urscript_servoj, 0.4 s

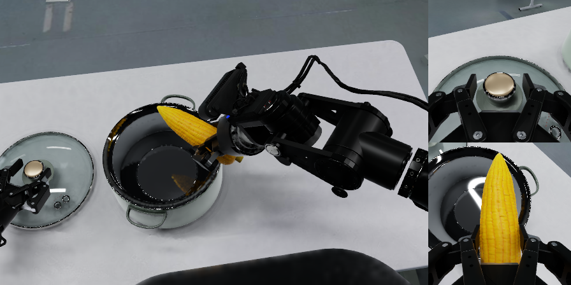R joints 83 -17 4 73 -84 42 -5, 470 -5 191, 38 41 -83, 79 -60 6, 54. L joints -30 31 -22 -34 101 28 -30, 484 368 59, 87 -34 -37, -36 -93 0, 66. Camera 93 -1 911, 45 -2 -89, -5 -100 0
servoj([1.4459, -0.2908, 0.0698, 1.2676, -1.4699, 0.7391, -0.0941]) # right
rq_move(97) # right
servoj([-0.5189, 0.5370, -0.3883, -0.5886, 1.7697, 0.4828, -0.5204]) # left
rq_move(62) # left

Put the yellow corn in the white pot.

servoj([1.4459, -0.1601, 0.0986, 1.1939, -1.4174, 0.7354, -0.1695]) # right
rq_move(215) # right
rq_move(63) # left
